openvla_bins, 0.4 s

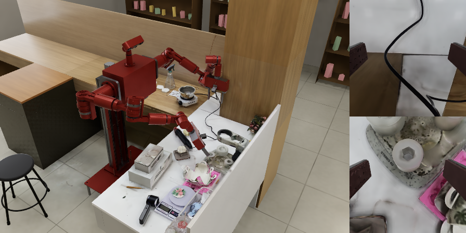R 181 194 1837, 50 65 57, 19 56 -81, 83. L 284 -118 2182, -1 83 55, -84 -30 45, 94. Camera 1299, 0 -83 -56

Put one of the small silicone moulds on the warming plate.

137 131 132 128 132 122 190 128 128 128 128 128 128 254
